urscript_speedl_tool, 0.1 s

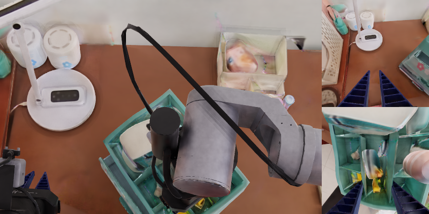R 60 766 184, -4 100 5, 79 0 62, 55. L -229 794 226, 4 61 79, 100 2 -6, 21. Camera 1008, 0 91 42, 100 0 0

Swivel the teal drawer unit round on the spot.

speedl(in_tool([0.001, 0.051, 0.001, 0.04, 0.00, -0.68]), a=5) # right
rq_move(222) # right
speedl(in_tool([0.000, 0.000, 0.000, 0.00, 0.00, 0.00]), a=5) # left
rq_move(204) # left
